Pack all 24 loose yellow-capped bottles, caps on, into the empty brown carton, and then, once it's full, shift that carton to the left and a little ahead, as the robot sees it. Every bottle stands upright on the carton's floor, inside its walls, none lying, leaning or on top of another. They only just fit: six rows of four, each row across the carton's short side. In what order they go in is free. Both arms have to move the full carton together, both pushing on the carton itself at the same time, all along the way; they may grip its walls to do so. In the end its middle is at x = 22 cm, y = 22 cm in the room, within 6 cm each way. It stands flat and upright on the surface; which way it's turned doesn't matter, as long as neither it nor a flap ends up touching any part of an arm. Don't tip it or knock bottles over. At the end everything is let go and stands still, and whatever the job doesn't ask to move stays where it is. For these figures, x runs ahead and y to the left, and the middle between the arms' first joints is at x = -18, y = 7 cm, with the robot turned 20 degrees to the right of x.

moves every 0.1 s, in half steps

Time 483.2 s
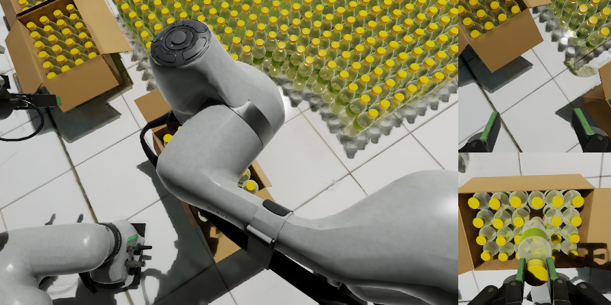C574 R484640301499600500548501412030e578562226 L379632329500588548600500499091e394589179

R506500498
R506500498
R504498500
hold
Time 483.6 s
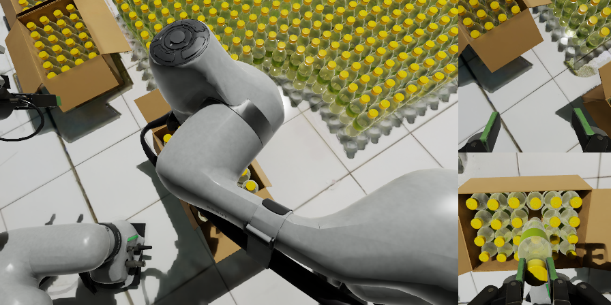C574 R484640301500600500548500412030e578562227 L379632329500588548600500499091e394589179

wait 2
R508512501
R512526501
R512548501
R510566501
R504586502
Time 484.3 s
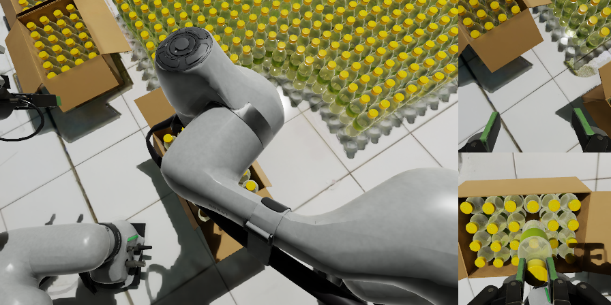C574 R486645301501600499547498412030e578562227 L379632329500588548600500499091e394589179

R498600504
R496608502
R496610500
R496608498
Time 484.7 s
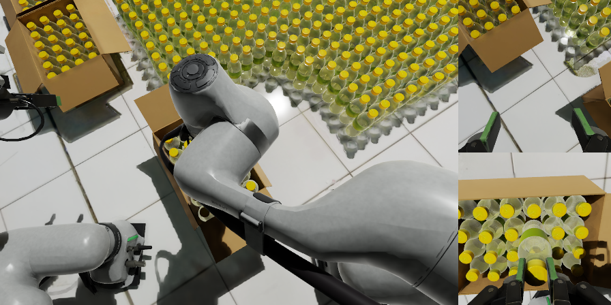C574 R486659301501600498547498412030e576562230 L379632329500588548600500499091e394589179

R496606498
R496606498
R496606500
R496580500
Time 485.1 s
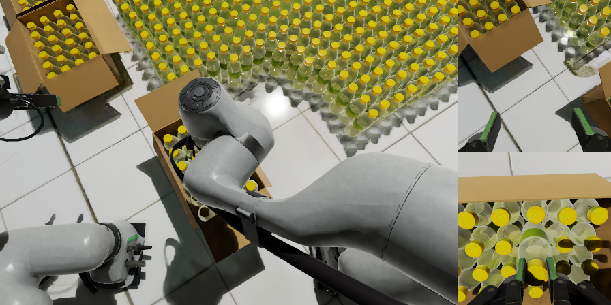C574 R486673301501600498548498412030e574562235 L379632329500588548600500499091e394589179

R496572500
R496564500
R498558500
R498554498
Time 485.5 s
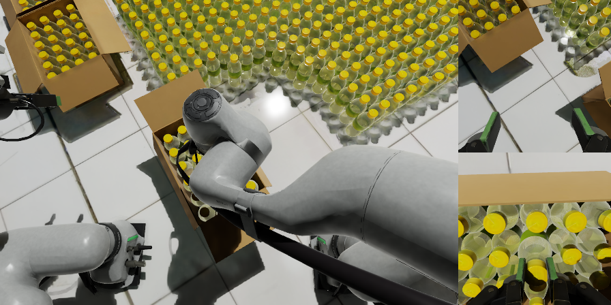C574 R486681301501600498548497412030e572562239 L379632329500588548600500499091e394589179

R498548498
R498542500
R498534500
R498530500
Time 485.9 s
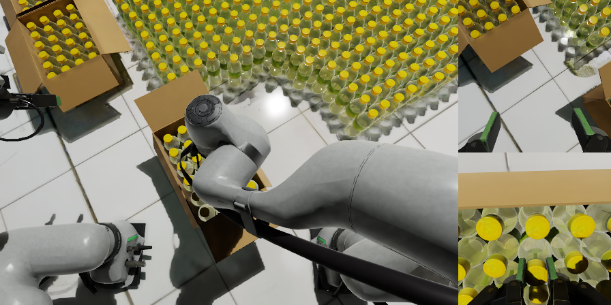C574 R486686301501600498548497412030e570563242 L379632329500588548600500499091e394589179

R498528500
R498528500
R500528500
R500526500
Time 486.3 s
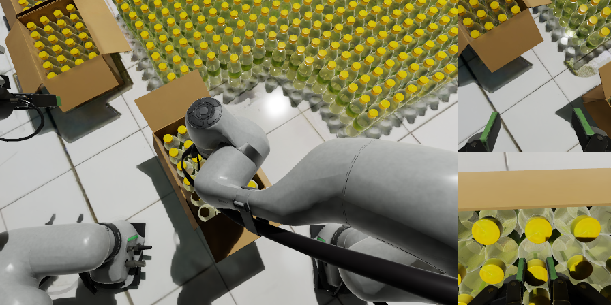C574 R486689301501600498548497412030e569563244 L379632329500588548600500499091e394589179

R500520500506500502490
R500514500506500502490
R500510500506500502490
R500508500506500504490
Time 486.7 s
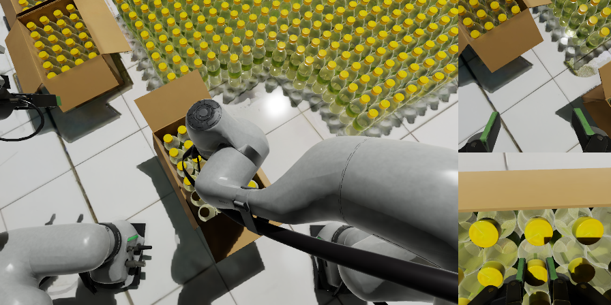C574 R486690301501600498548497412030e569563245 L379632329500588548600500499091e394589179

R500508500506500504490
R500506500
R500504500
R502504500
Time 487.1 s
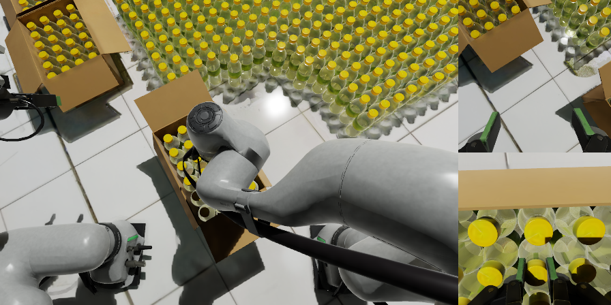C574 R485691301500600499548499412030e569563245 L379632329500588548600500499091e394589179

R502504500
R502504502
R502504502
R502504502
R502504502
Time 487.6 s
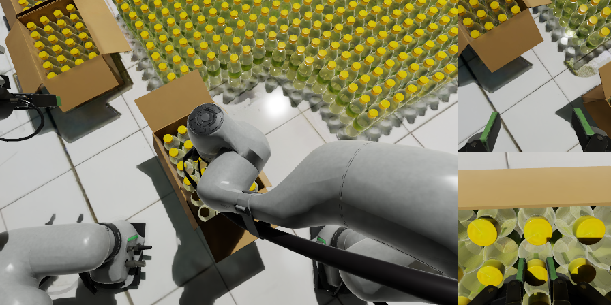C574 R485691301500600500548500412030e569563244 L379632329500588548600500499091e394589179

R502504502500500500514
R502504502500500500508
R502504502500500500508
R504504500
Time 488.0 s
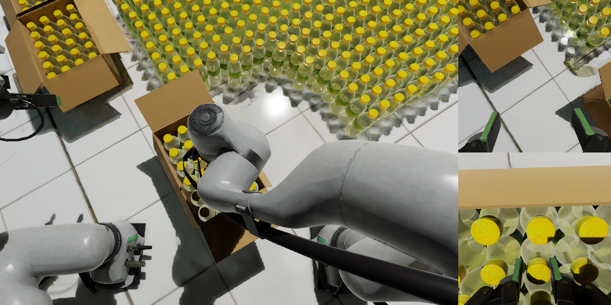C574 R485691301499600500548501412038e569563244 L379632329500588548600500499091e394589179

R506506498
R504506496
R504504496
R502502498
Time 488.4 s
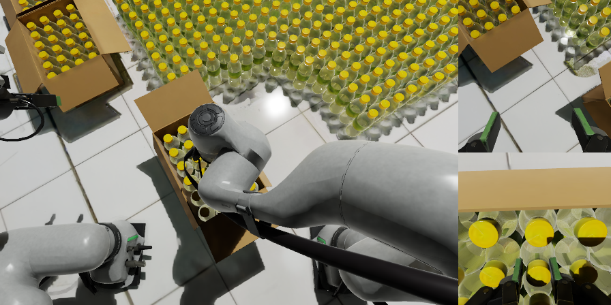C574 R486691301500600500548500412037e569563244 L379632329500588548600500499091e394589179

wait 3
R500484498 L518510493494494502500
R500466498 L537520486488490501500
R500448498 L560532478484484503460
R502432498 L576540473482482503460
R504422496498498500500 L586546471480480501460
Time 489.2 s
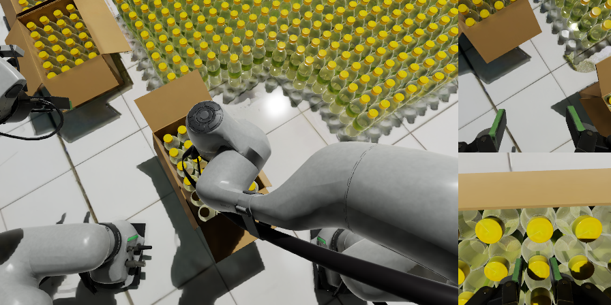C574 R485687301501600501548500412038e570563242 L386636326495591542600503505074e396589179

R506418494498494502500 L590548470480480501460
R513428491496476500500 L590548468480480499461
R521438487496460498500 L590548468480480499471
R527454484494450498491 L590548468478480499481
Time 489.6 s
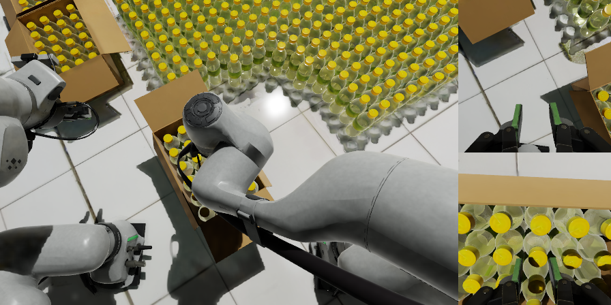C574 R487679302502600502557501418037e573562237 L398643322490594533599505514034e398588180

R531466480494444498491 L590548468478480499491
R534474476494442498493 L592546470478480501500
R538480472494440498500 L594542470478480501500
R540484470494440498500 L596540472478480501500
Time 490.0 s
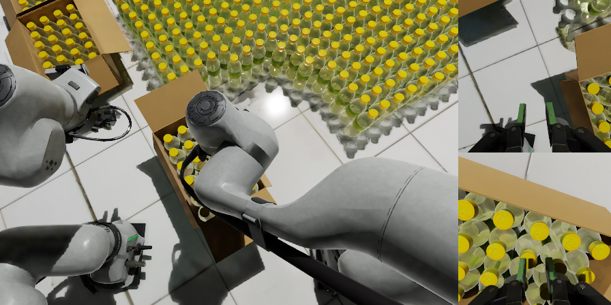C574 R491677301504600502577498437028e575562234 L410650317487596523597508523029e399585183

R542484471494440498500 L596540472478482501500
R544484471494440498500 L596540472478482501500
R544484471494440498500 L596540470476480498500
R544484471494440498500 L598540470476480498500
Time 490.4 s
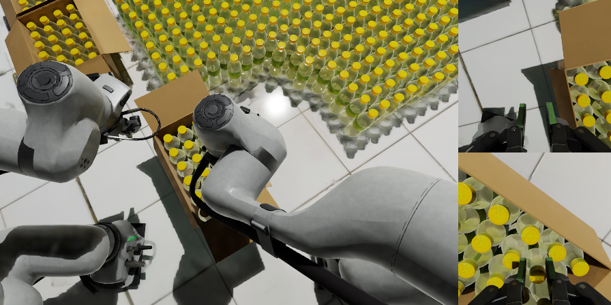C574 R496677300506600502592495461029e577562230 L422656313484598513595512530029e401580188

R544486471494440498500 L598542470476480500500
R544486471494440498500 L598544470476480500500
R544486473494440498500 L596546468476480500500
R544486473494440498500 L590554468476480500500
